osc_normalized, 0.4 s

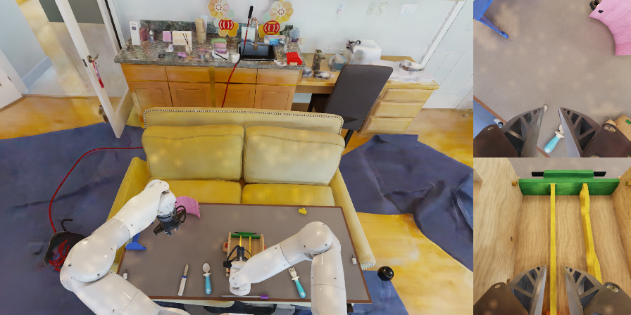R 358 23 254, 50 -1 -87, -1 -100 0, 17. L 417 325 409, -1 0 -100, 73 -68 -1, 17. Camera -59 54 1451, 67 1 -74, 5 -100 3

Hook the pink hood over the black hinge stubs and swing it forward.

[-0.062, -0.038, 0.330, 0.103, 0.016, 0.078, 0.55, 0.053, -0.041, 0.001, -0.038, -0.056, 0.190, 0.44]
